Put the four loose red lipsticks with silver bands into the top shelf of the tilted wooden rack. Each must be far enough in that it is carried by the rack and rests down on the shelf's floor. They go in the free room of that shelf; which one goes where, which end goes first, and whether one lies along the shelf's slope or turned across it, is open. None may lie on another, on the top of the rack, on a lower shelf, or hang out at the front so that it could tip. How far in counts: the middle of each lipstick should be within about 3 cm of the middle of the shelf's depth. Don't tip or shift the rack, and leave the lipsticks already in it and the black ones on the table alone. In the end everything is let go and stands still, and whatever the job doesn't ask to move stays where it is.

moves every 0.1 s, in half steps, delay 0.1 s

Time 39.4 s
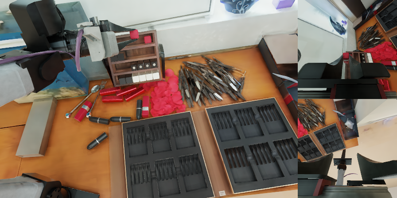C560 R604567287510589544598500478087 L487577343595513528508576436020

L503510481493508497490
L503510481493506497490
L503510483494506499490
L502506489
L501498492
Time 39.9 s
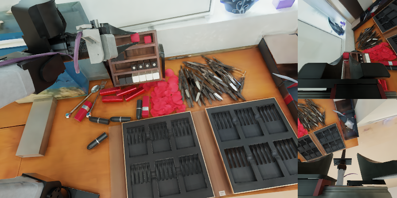C560 R604567287510589544598500478087 L487578341596513525507575434020

L501498494
hold
L499496498
hold
L499496498
L499496498
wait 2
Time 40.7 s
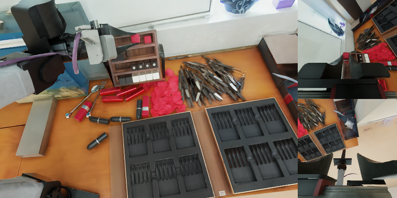C560 R604567287510589544598500478087 L487578340596513524506575434020

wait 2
L501504504502502499490
L500506507503504498490
L497518524506504498490
L496530537506502498490
L498540536
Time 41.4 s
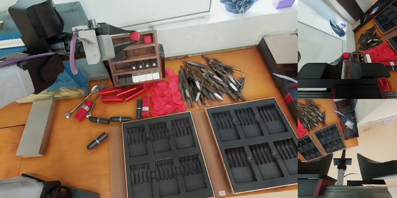C560 R604567287510589544598500478087 L487578343597510524507577436020

L498534526
L499524516
L499518513
L500516510
L501516509
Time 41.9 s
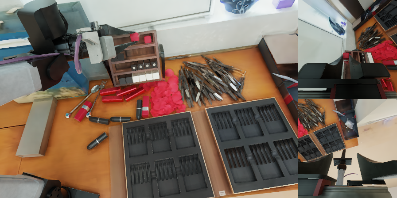C560 R604567287510589544598500478087 L486581345597511524507576436020

L501516509
L501516509
L501516509
L500514507
L501506504
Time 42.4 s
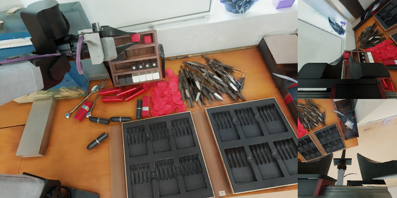C560 R604567287510589544598500478087 L486583346597511523507577436020

hold
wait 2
L501506502496500501490
L501512504
L502516506494500502490
L502518506494500502490
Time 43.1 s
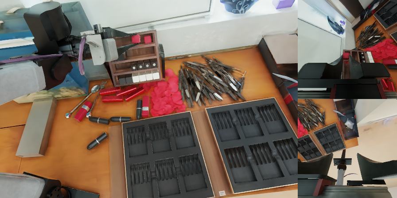C560 R604567287510589544598500478087 L487585346597512523506576435020

L499512508500500500490
L496508512504500499490
L495510518506500498490
L495514521506500498490
L496520522506502498490
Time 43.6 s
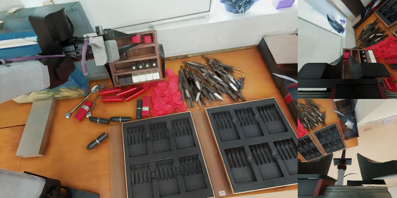C560 R604567287510589544598500478087 L486587350597510524507578438020

L496522522506502498490
L496526522506500498490
L496528522
L496526515
L495520511
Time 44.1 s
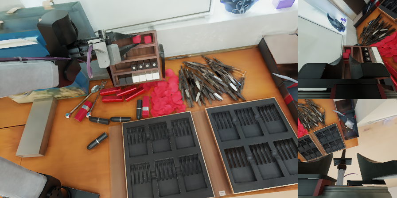C560 R604567287510589544598500478087 L485593355597508524508580441020

L498508504
hold
hold
hold
L500502500498500501515
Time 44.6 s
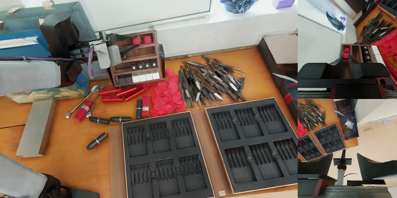C560 R604567287510589544598500478087 L485593355597508524508580441020

L500502500498500501515
L500502500500500500511
L500500500
hold
hold
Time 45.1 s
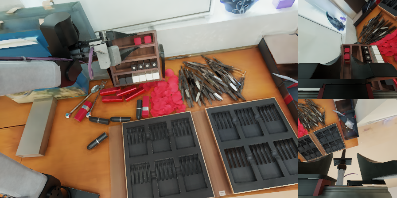C560 R604567287510589544598500478087 L485593355597508524508581441034

L498496494
L497492485496500501500
L489480464496498501500
L481462445497496500500
L461456413489480495508
L442468389479466491508
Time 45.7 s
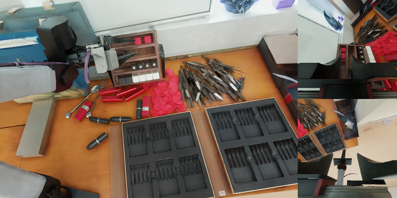C560 R604567287510589544598500478087 L482592346596510525508577437037

L421504380466456490511
L406528390459450490507
L398548417450440488506
L394554440446432486500
L389560460444426483500
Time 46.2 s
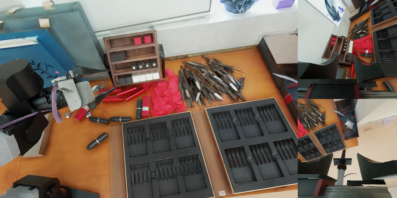C560 R604567287510589544598500478087 L464599321586517549533556424049

L385564468444422483500
L378568476444420483500
L371570480447418483500
L379562487452420487500
L391558491456424489500
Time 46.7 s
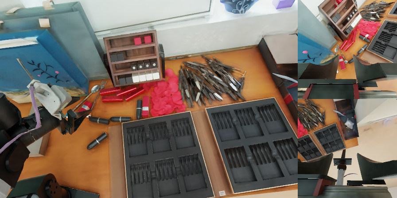C560 R604567287510589544598500478087 L440614314554536576575521437049

L416548503471448493500
L434546510485466496500
L460548509490482497500
L481546504490492497500
L497534500493498497500
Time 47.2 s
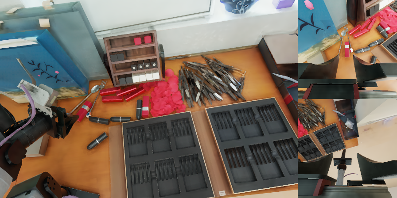C560 R604567287510589544598500478087 L428624315537546581588509454049

L504526499493500497500
L504512499
L503504500
hold
hold
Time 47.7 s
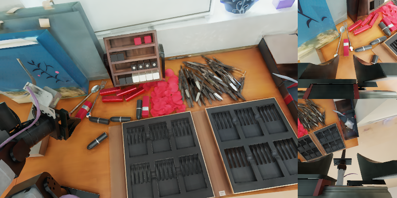C560 R604567287510589544598500478087 L428628315537548579589506454049

L499506516500498500484
L499512530499496498484
L502526523490496497490
L505534511485496496500
L502528506488496496500
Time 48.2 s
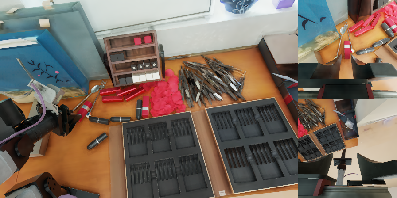C560 R604567287510589544598500478087 L429632318539550577589503454033

L502520506492498499500
L501512504494498499500
L500508503
L499500506498498501474
L498498504498498501474
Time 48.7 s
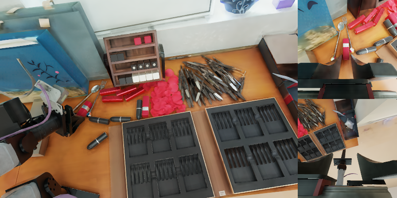C560 R604567287510589544598500478087 L429635318540553575589499454020

L498498504500498500487
L498498504501498502488
L498498504500498500488
L499482498502496503490
L500468493505496504490
L499440496509488506490
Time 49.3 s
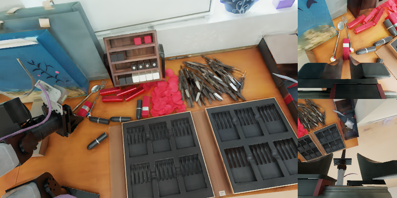C560 R604567287510589544598500478087 L430635317539554574589499455020

L499420506511482509490
L515392521494468512490
L527370535473454514490
L532354549464440515490
L527354552461428518490
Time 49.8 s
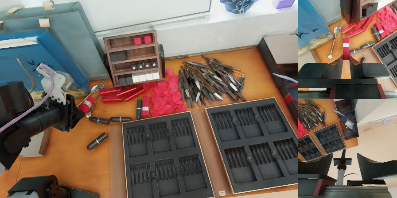C560 R604567287510589544598500478087 L441614317526572565593498465020

L535362554459422514490
L549364556459422511490
L566368563473432507490
L581376567485446503490
L594390564490456502490
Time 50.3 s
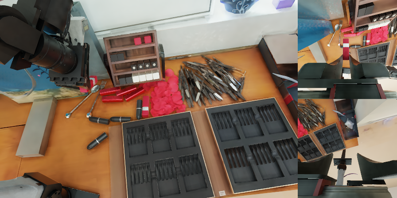C560 R604567287510589544598500478087 L456590324498592538600503497020

L602400563490464502490
L582436582499472498490
L557468599508478494490
L517492581509484496490
L496500561510490498490
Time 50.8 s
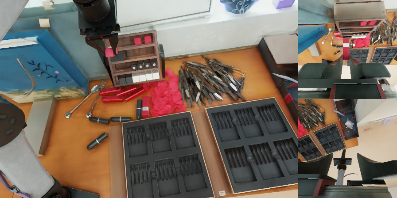C560 R604567287510589544598500478087 L472581338495594533600502508020

L483500539507494500490
L483496529507496500490
L487496519
L490496517
L490496514
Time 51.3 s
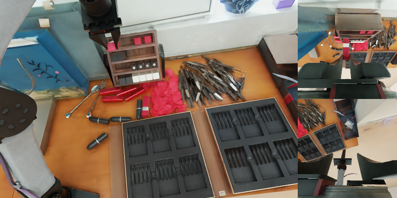C560 R604567287510589544598500478087 L470582341495594534599501512020

L492496513
L492496513
L492496513
L492496513
L494494509
L496496505
L497498502
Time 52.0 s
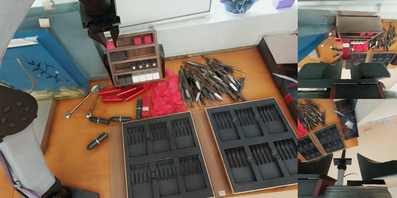C560 R604567287510589544598500478087 L469582343495593536599501512020

hold
hold
hold
L501506504
L501512509498498501490
L499518516
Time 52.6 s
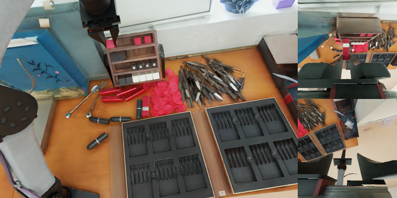C560 R604567287510589544598500478087 L469582344494593537599501512020

L498520521
L498514521
L499508516502500499490
L501502509
L500504503
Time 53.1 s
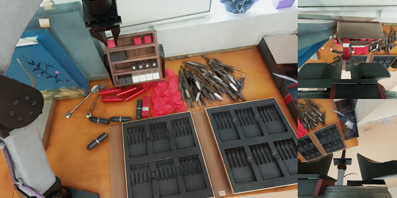C560 R604567287510589544598500478087 L469585348494593536599502513020

L499504498
L498504497
L499504496
L501504494
L499504496
L499504496
L501504494
L500502497
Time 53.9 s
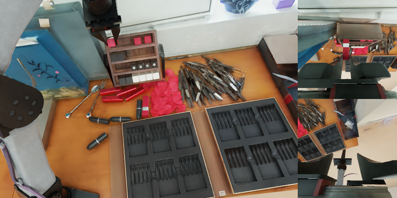C560 R604567287510589544598500478087 L469585348493593536599502513020

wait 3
L500508497496500501490
L500518497492500503490
L502524499492500503490
L503530500491500504490
L502528510494500502490
L504524519497500500490
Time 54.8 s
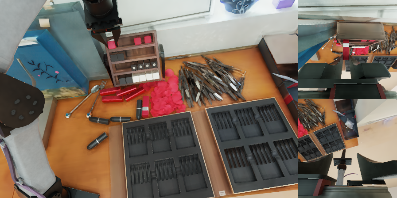C560 R604567287510589544598500478087 L469587348492594534599504513020

L502522528
L502522530500502497490
L502520535
L503516532503502498490
L502518528
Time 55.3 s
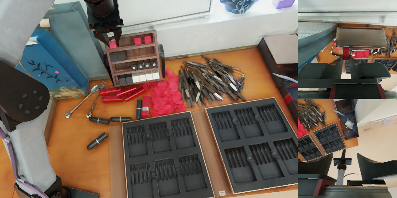C560 R604567287510589544598500478087 L467591353492594534599504513020

L505520528
L503516522
L503512518
L504508512
L506506508
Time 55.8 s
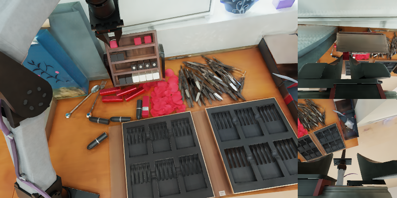C560 R604567287510589544598500478087 L467593356492593535599504513020

L507504507
L507506507
L506504505
L503502505
L502498503
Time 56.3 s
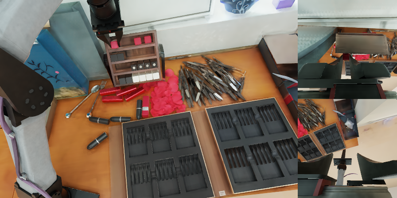C560 R604567287510589544598500478087 L468595356492594534599504512020

L502494503
L501494502
L501496502
hold
hold
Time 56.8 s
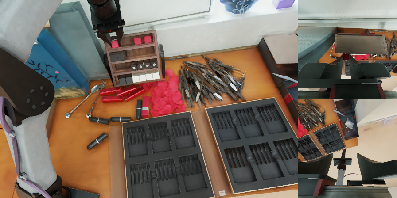C560 R604567287510589544598500478087 L468594357493593535599503512020

hold
hold
L500500500500500500514
L500500500500498500514
L500500500500500500511
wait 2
